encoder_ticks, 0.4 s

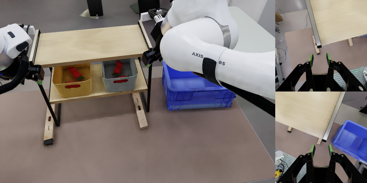R joints 14 -20 10 -122 5 130 -3, 512 -161 326, 43 21 -87, 43 -90 0, 54. L joints -25 -28 5 -130 8 127 -14, 488 247 317, 42 -8 -90, -17 -98 1, 54. Camera -69 -11 806, 68 -11 -73, -16 -99 0
2208,1816,2161,655,2105,3525,2012,54,1762,1732,2106,573,2141,3494,1893,54

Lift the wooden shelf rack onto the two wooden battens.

2199,1937,2162,869,2062,3374,2048,36,1753,1828,2124,743,2112,3379,1934,36
